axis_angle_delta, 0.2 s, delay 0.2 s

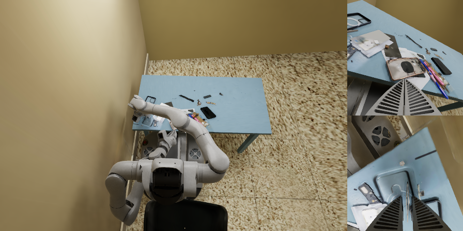R 516 200 19, 26 -7 -96, 50 86 7, 20. L 373 -16 66, 77 -28 -57, 2 -89 46, 0. Camera -196 -41 1354, 48 3 -88, 4 -100 -1

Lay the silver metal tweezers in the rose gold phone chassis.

right position: 0.0 0.0 -0.1; rotation: 0.58 0.76 0.30 0.1; gripper: 0.2
left position: 0.0 0.0 0.0
